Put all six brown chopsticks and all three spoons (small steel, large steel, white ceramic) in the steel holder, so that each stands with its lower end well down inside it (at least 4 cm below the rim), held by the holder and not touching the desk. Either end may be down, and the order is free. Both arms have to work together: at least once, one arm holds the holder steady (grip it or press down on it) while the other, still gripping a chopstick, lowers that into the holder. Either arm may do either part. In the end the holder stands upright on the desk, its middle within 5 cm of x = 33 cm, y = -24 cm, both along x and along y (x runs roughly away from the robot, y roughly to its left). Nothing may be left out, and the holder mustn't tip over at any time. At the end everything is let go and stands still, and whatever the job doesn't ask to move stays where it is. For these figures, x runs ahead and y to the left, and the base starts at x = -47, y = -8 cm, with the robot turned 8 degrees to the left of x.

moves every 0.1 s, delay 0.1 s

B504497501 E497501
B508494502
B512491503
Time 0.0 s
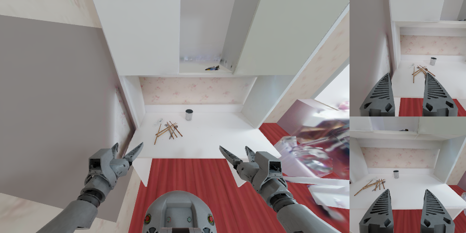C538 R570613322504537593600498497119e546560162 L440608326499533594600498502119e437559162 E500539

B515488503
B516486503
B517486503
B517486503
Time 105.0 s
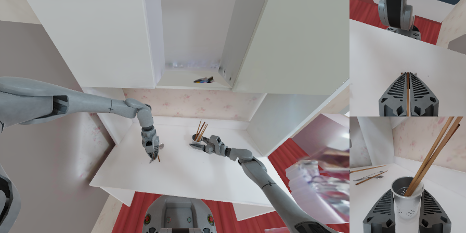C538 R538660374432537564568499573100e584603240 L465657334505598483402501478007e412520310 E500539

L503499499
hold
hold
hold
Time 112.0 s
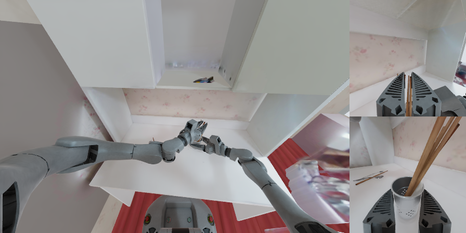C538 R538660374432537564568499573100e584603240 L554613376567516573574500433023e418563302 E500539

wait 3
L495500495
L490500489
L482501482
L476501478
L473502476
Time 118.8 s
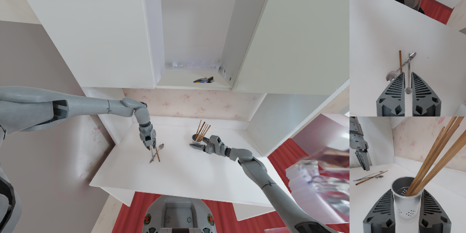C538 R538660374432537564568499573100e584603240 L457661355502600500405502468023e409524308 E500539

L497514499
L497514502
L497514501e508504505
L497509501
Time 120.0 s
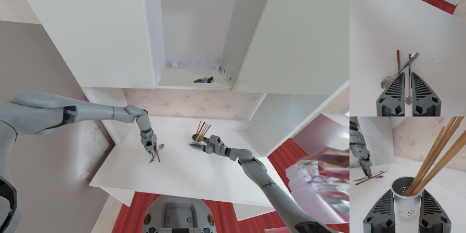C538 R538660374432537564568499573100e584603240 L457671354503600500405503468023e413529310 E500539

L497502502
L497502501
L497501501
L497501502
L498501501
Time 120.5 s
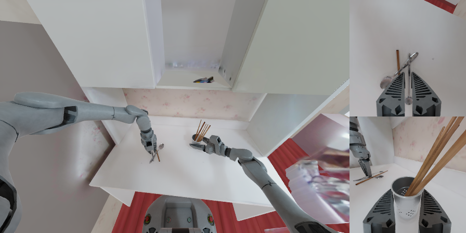C538 R538660374432537564568499573100e584603240 L456671355503600500405502468023e413529310 E500539

L498501500
hold
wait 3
L499502500500501501500
L500502500
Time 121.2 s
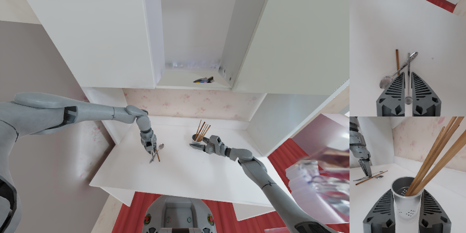C538 R538660374432537564568499573100e584603240 L456672355502600500405502468023e413529310 E500539

L500502500
hold
L500502500
L500502500
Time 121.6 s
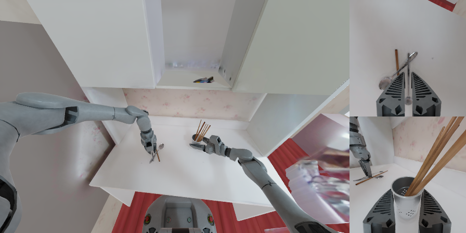C538 R538660374432537564568499573100e584603240 L456672355501600500405501469023e414530310 E500539

L500502501
L500502501
L500500500
hold
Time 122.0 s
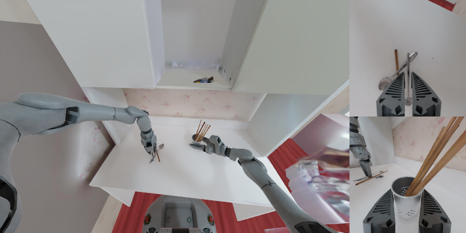C538 R538660374432537564568499573100e584603240 L456673355501600500405501469023e414530310 E500539

L500499500
hold
hold
L499498501
L499498501500500500491
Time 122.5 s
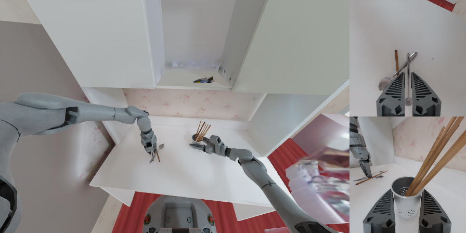C538 R538660374432537564568499573100e584603240 L456673354501600500405501469023e414530310 E500539

L500499500500500500491
L500500500500500500486
L500500500500500500489
L500500500500500500494
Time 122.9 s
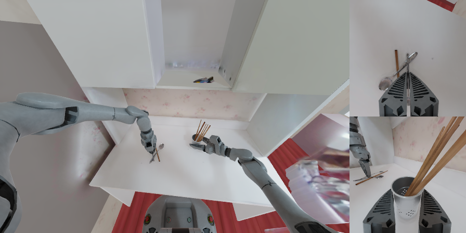C538 R538660374432537564568499573100e584603240 L456672355501600500405501469006e413529310 E500539

L500500500500500500495
L500500500500500500495
hold
L500494500
L500488500
L503477501
L508468502
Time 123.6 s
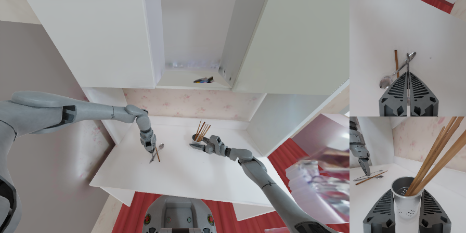C538 R538660374432537564568499573100e584603240 L455669354501600500405501470005e412528310 E500539

L511470504
L511476503
L507487501
L504495501
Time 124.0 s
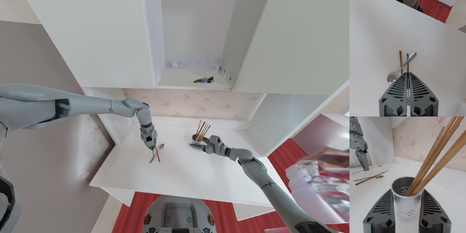C538 R538660374432537564568499573100e584603240 L458659355501600501405501470005e411523309 E500539

L502499500
L503499499
L503499499
L502499500
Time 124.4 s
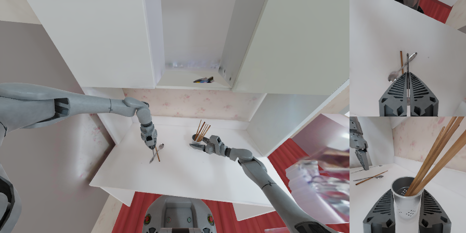C538 R538660374432537564568499573100e584603240 L458659355501600501405501470005e411522309 E500539

hold
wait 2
L506497500499497497506
L511495500498493494500
L517492500497489491500
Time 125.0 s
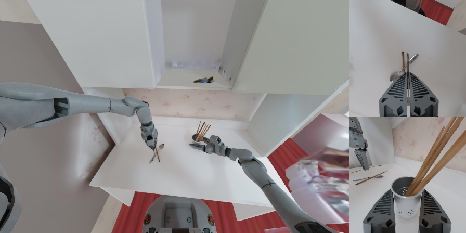C538 R538660374432537564568499573100e584603240 L461657355504600499406504467005e410522308 E500539

L521491500496487489500
L522490500496486488500
L521490500496486488500
L522490499496485488500
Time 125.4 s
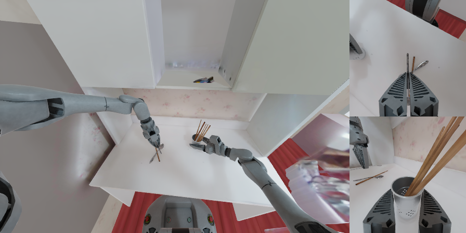C538 R538660374432537564568499573100e584603240 L471652355523597496417517447005e407523306 E500539

L523491498496485488500
L523491498496486488500
L522490499496486487500
L523490499495486487500
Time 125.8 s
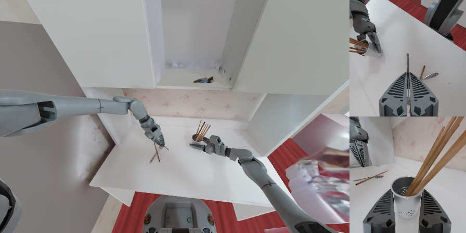C538 R538660374432537564568499573100e584603240 L481647354538592497431526432005e403524303 E500539

L522491498495486488500
L523490499496485488500
L523490499496485488500
L523489500496486488500
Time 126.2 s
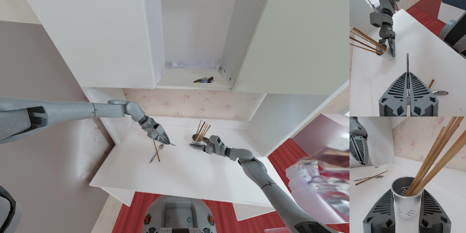C538 R538660374432537564568499573100e584603240 L491642354555583501452532418005e399526299 E500539

L524489501496486488500
L525488502495486487500
L525488502495486487500e492513489
L525487503496486488500e492513490
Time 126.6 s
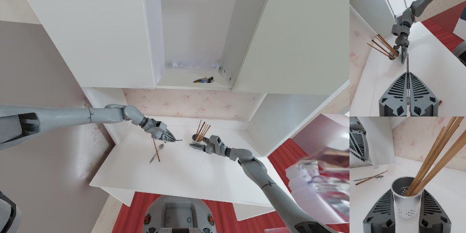C538 R538660374432537564568499573100e584603240 L502635356569572509476534409005e396528295 E500539

L525490500495486488500
L526488503495486488500
L527485507495486488500
L528484507495486489500
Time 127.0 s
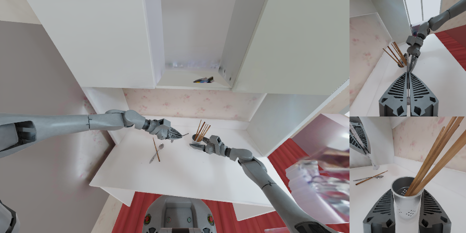C538 R538660374432537564568499573100e584603240 L514628358578559520502530405005e394532292 E500539

L528484508496487489500
L529484508496488489500
L529484508496489489500
L529484509496489490500e505517503
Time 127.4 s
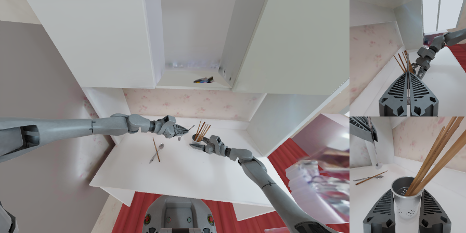C538 R538660374432537564568499573100e584603240 L525620363582548532525522406005e394535293 E500539

L529483509496489490500e507518504
L529488505495489490500
L529487507496490490500
L531486510497489490500
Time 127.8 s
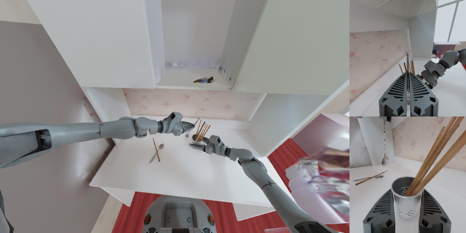C538 R538660374432537564568499573100e584603240 L535613368581538544543513410005e398542295 E500539

L533487511497489489500
L531500508497491490500
L525514508497493492500
L515528504498496496500
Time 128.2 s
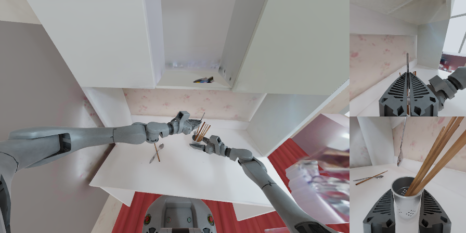C538 R538660374432537564568499573100e584603240 L547610374579529555556503417005e404550299 E500539

L508534500e514529497
L503535498e510527494
L502535496
L502521497
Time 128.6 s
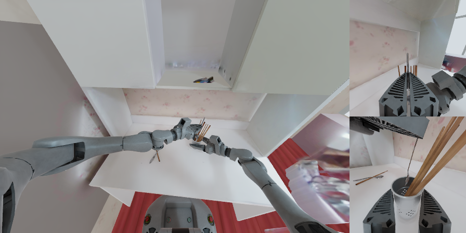C538 R538660374432537564568499573100e584603240 L549622375578528556559500419005e410559298 E500539

L502517497
L501518497
L501516497
L501513497
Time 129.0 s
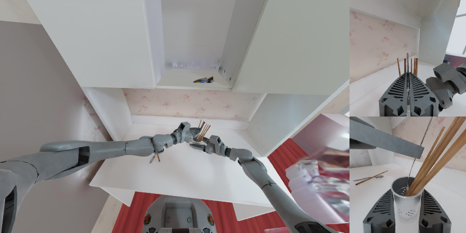C538 R538660374432537564568499573100e584603240 L549629375577528557559500419005e412563298 E500539

L501513497
L501513497
L502508497
L502506497
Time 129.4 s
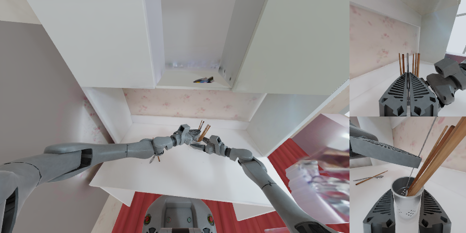C538 R538660374432537564568499573100e584603240 L548634375577528557559500419005e414566297 E500539

L502507497
L501508497
L501507497
L502507497
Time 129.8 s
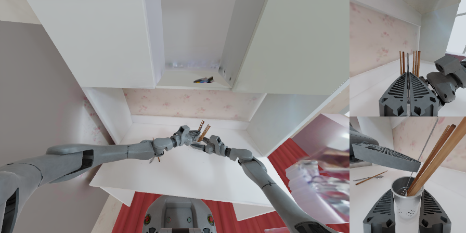C538 R538660374432537564568499573100e584603240 L548636375577528557559500419005e414567297 E500539

L502507497
L502505496
L502503497500501500519e500505496
L502501497500501500519
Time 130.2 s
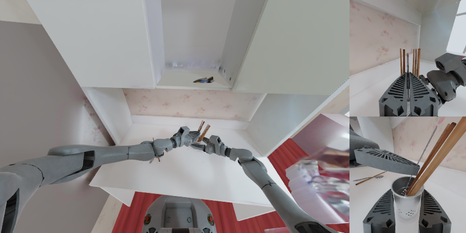C538 R538660374432537564568499573100e584603240 L548637374578528556559500419009e415568297 E500539

L501503497500500500511
L501504497
L501501498
hold
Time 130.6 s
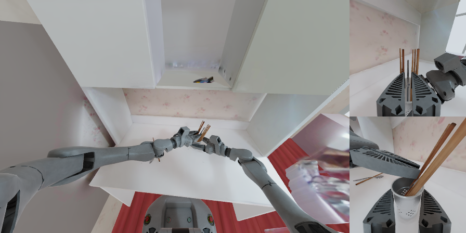C538 R538660374432537564568499573100e584603240 L549638374578528556559499419022e415569296 E500539

hold
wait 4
L495498496
L489496493
L479494488
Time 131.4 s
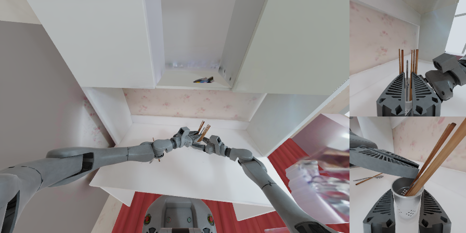C538 R538660374432537564568499573100e584603240 L548637372578528556559499419022e413568295 E500539

L473493484
L470492482
L469492482
L468493483499499501500
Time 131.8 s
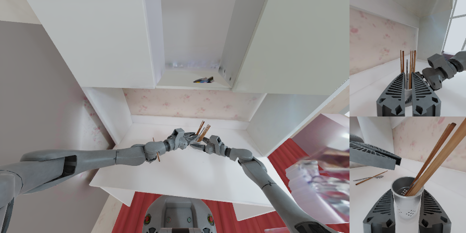C538 R538660374432537564568499573100e584603240 L538633366578527556558499419022e404564290 E500539

L467495484498499502500
L465499487496498504500
L464502490494496505500e477481479
L463507495492494508508e480480481
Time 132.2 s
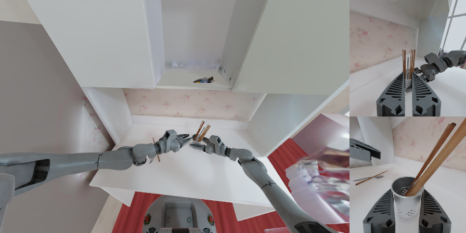C538 R538660374432537564568499573100e584603240 L526630360576531556560499420022e395557283 E500539

L462515496489493509508
L463518499488493510508
L464515505488492511505
L465514506488492511507
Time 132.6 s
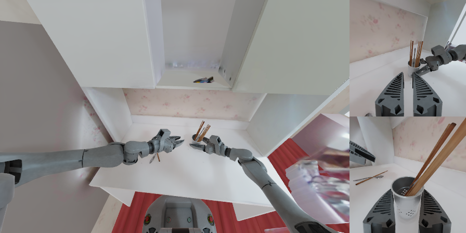C538 R538660374432537564568499573100e584603240 L510637359564552557569495428032e389548279 E500539

L466513505488492511506
L467514505488492511508
L468513505488493511506
L468513504488493511507
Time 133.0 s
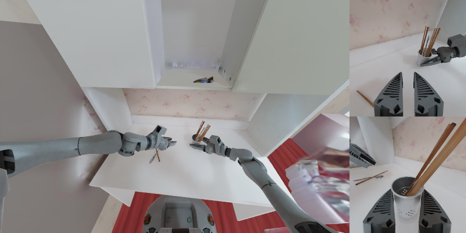C538 R538660374432537564568499573100e584603240 L498643360550568554577494436040e388542280 E500539

L468512505488493511505
L471511505489493510507e507500512
L473510506490494509505e508503513
L476516498489495508506
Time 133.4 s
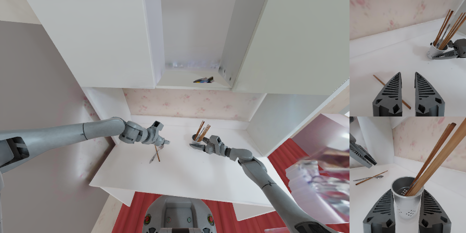C538 R538660374432537564568499573100e584603240 L485647363533582547584497445048e390540285 E500539

L480512499490495507500
L489503503495497504500
L492502502496498503500
L491505499495497503500
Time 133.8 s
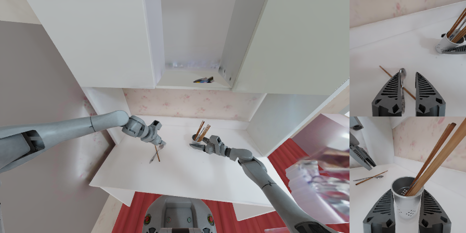C538 R538660374432537564568499573100e584603240 L478652363523589539587499451052e393540289 E500539

L491505500496498503500
L496503499497499502500
L496502498497499501505
L496502498497499501505
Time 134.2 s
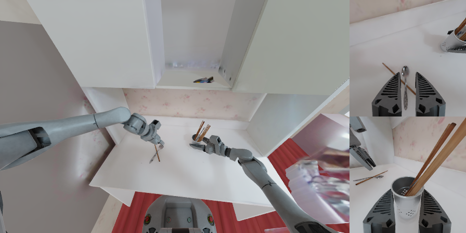C538 R538660374432537564568499573100e584603240 L474653364518591536588501453053e395540292 E500539

L495503498497499502500
L496503498497499502500
L497503498497499501500
L496503499497499501500
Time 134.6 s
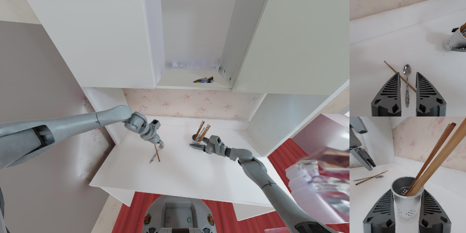C538 R538660374432537564568499573100e584603240 L472654364515593534589502455056e396540293 E500539

L498502498
L500500498
L501500497
L501501497
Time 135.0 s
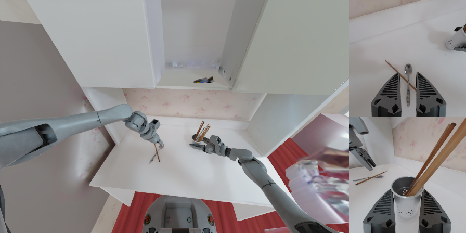C538 R538660374432537564568499573100e584603240 L471654364514594533590502455056e396540294 E500539

L501501497
L501501497
L501500498
hold
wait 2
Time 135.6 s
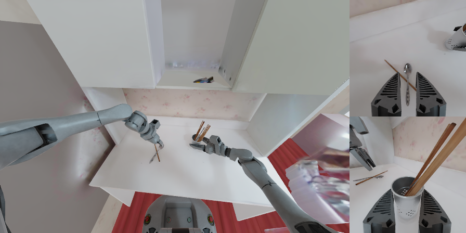C538 R538660374432537564568499573100e584603240 L471654364514594532590501455056e397540295 E500539

L501506502497500501500
L502512505494499503500
L505516508493500503500
L506518510494500503500
L506518508496500502500
